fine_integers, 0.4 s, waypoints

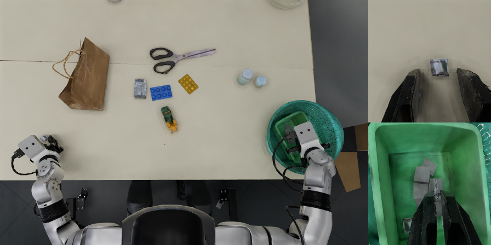R 251 -414 68, 54 -9 -84, 34 -89 31, 3. L 237 401 12, 59 46 -66, 62 -79 1, 36. Camera 163 4 855, 17 -6 -98, 0 -100 6
25121,-41428,6848,27532,6181,7765,332,23720,40119,1245,-24979,-8673,-11354,3618

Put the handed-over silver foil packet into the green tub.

24864,-41441,6086,27517,6191,7371,2190,23979,40066,876,-24931,-8568,-11443,1082
